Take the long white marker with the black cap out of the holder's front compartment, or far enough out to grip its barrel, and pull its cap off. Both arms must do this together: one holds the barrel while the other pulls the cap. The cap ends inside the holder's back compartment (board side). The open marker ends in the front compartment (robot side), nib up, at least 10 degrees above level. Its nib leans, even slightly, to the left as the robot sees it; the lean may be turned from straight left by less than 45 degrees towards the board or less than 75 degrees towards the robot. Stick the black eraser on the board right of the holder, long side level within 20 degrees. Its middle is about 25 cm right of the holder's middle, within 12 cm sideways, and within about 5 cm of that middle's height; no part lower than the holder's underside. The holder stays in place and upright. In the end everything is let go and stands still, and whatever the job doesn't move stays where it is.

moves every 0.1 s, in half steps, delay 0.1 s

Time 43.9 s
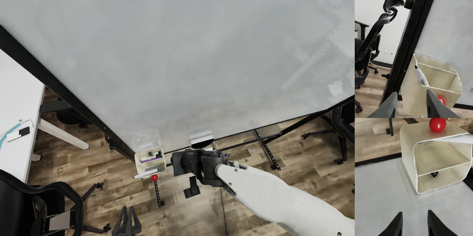C563 R501635277455586525412461474025e620618219 L460649238490490599594467506029e479730107 E500516

R500494498
R500496498
R502496500
hold
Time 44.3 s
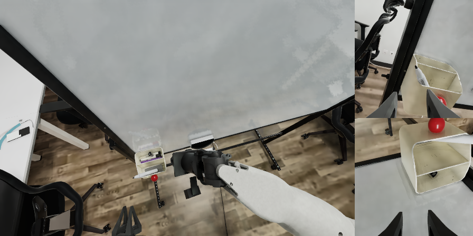C563 R501634276454585525412460474025e620618219 L460649238490490599594467506029e479730107 E500516

hold
hold
hold
hold
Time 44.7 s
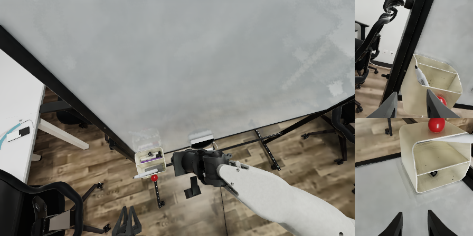C563 R501634276454585525412460474025e621618219 L460649238490490599594467506029e479730107 E500516

hold
hold
hold
hold
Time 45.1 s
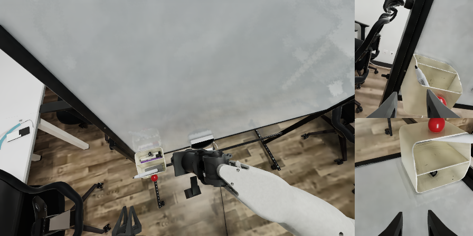C563 R501634276454585525412460474025e621618219 L460649238490490599594467506029e479730107 E500516

hold
hold
hold
hold
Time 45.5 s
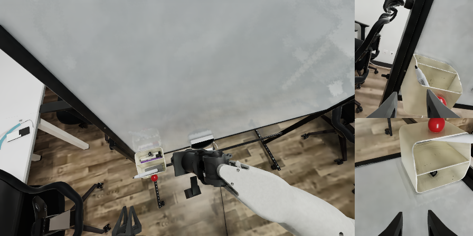C563 R501634276454585525412460474025e621618219 L460649238490490599594467506029e479730107 E500516

done
